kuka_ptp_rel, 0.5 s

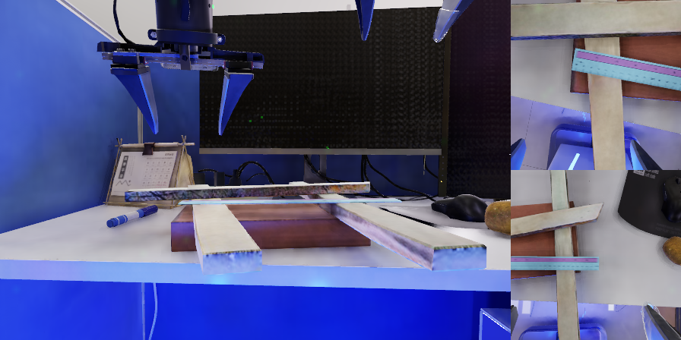R joints 25 86 100 -73 14 21, 335 -198 279, 53 -2 -85, -2 -100 1, 86. L joints -44 106 98 -68 -18 -51, 330 61 165, 35 6 -94, 15 -99 -1, 73. Camera -24 -12 125, 100 -2 -5, -2 -100 0

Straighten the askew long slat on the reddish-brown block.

R: PTP_REL {A1 0.00, A2 0.00, A3 -0.16, A4 0.54, A5 -0.27, A6 -0.51}
L: PTP_REL {A1 -0.77, A2 4.07, A3 0.07, A4 1.14, A5 1.35, A6 -3.27}
L: GRIP(69.6)
